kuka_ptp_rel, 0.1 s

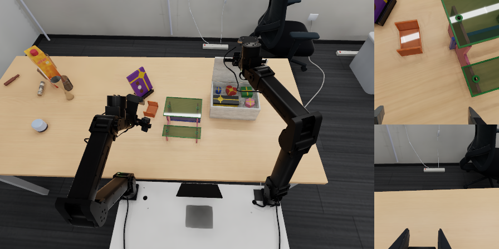R joints 21 104 98 -13 21 6, 549 -178 290, 93 -4 -37, -4 -100 0, 22. L joints -2 53 54 -49 11 13, 262 260 190, 61 -22 -76, -33 -94 0, 70. Camera -189 31 905, 51 3 -86, 4 -100 -2

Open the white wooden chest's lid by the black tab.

R: PTP_REL {A1 -0.49, A2 2.36, A3 3.04, A4 -0.57, A5 -0.41, A6 -0.03}
R: GRIP(16.7)
L: GRIP(69.5)
